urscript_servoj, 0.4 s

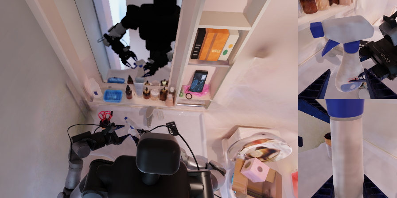R joints -27 -36 58 -128 2 33 -56, 321 125 128, 52 83 -21, 85 -53 0, 41. L joints 15 33 30 -144 93 69 128, 299 162 208, 56 -75 -35, -80 -60 0, 63. Camera -112 0 1238, 53 3 -85, 8 -100 1
servoj([-0.4690, -0.6211, 1.0179, -2.2359, 0.0335, 0.5704, -0.9687]) # right
rq_move(155) # right
servoj([0.2650, 0.5728, 0.5191, -2.5167, 1.6317, 1.2097, 2.2256]) # left
rq_move(100) # left

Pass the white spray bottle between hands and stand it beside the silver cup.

servoj([-0.4689, -0.6210, 1.0180, -2.2358, 0.0335, 0.5695, -0.9687]) # right
rq_move(206) # right
servoj([0.1439, 0.5535, 0.3125, -2.5221, 1.4121, 1.1629, 2.1138]) # left
rq_move(131) # left
